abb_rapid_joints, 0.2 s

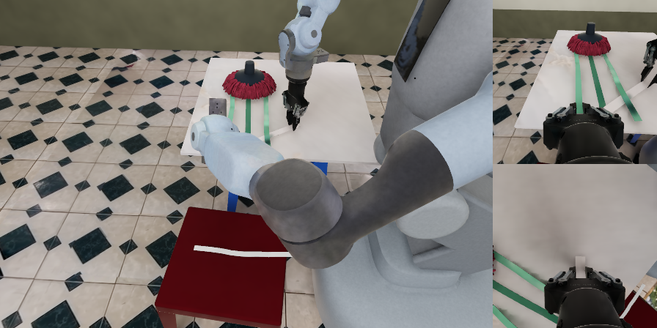R joints 58 26 -126 124 -70 43 -25, 272 -289 14, 0 1 -100, -56 83 1, 20. L joints -8 -71 66 -75 -52 18 28, 471 -198 31, 1 -76 -65, -100 -2 1, 15. Camera 367 585 692, 4 -71 -70, -100 -6 0
T_ROB_R: MoveAbsJ [58.0,25.9,-126.2,124.3,-70.4,42.7,-25.0], vmax, fine, tool0;
T_ROB_R: g_MoveTo 20.2;
T_ROB_L: MoveAbsJ [-7.5,-71.1,65.8,-75.1,-52.0,17.9,27.9], vmax, fine, tool0;
T_ROB_L: g_MoveTo 14.8;

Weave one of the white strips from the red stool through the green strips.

T_ROB_R: g_MoveTo 8.9;
T_ROB_L: MoveAbsJ [-7.7,-71.0,65.6,-75.4,-51.9,17.6,27.7], vmax, fine, tool0;
T_ROB_L: g_MoveTo 0.0;
